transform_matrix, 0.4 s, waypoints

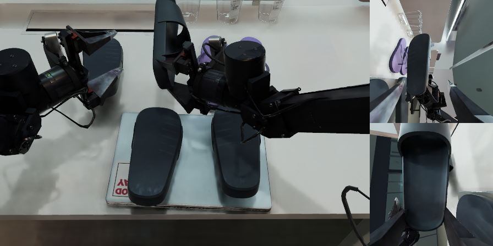R 393 46 178, 56 80 -21, -7 -21 -97, 63. L 401 139 216, 69 -72 -1, 2 0 100, 88. Camera -119 12 674, 62 -1 -79, 0 -100 1
right matrix: 0.827 -0.065 0.558 0.393 -0.558 -0.215 0.801 0.046 0.068 -0.975 -0.214 0.178; gripper: 0.063
left matrix: 0.723 0.019 0.691 0.401 0.691 -0.001 -0.723 0.139 -0.013 1.000 -0.014 0.216; gripper: 0.088

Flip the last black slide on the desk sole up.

right matrix: 0.829 -0.016 0.559 0.382 -0.558 -0.085 0.826 0.046 0.035 -0.996 -0.080 0.204; gripper: 0.023
left matrix: 0.758 0.007 0.652 0.398 0.652 0.000 -0.758 0.122 -0.005 1.000 -0.005 0.216
